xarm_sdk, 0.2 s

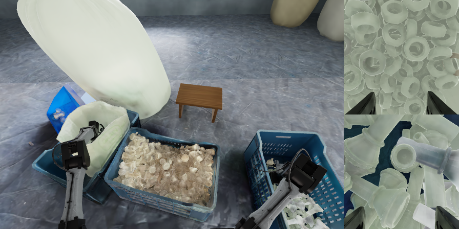R 292 -682 116, 10 -10 -99, -23 -97 8, 64. L 536 429 147, 13 -1 -99, -22 -97 -2, 48. Camera -64 -54 1156, 67 0 -74, -1 -100 -1
right.set_servo_cartesian([292.4, -682.3, 116.4, 175.5, -7.1, -12.8])
right.set_gripper_position(556)
left.set_servo_cartesian([535.6, 429.1, 147.0, -178.9, -7.2, -13.1])
left.set_gripper_position(413)

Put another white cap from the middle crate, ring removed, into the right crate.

right.set_servo_cartesian([323.6, -702.6, 189.0, 173.6, -17.6, -11.4])
right.set_gripper_position(573)
left.set_servo_cartesian([549.7, 443.4, 187.2, -174.8, -9.6, -13.9])
left.set_gripper_position(422)
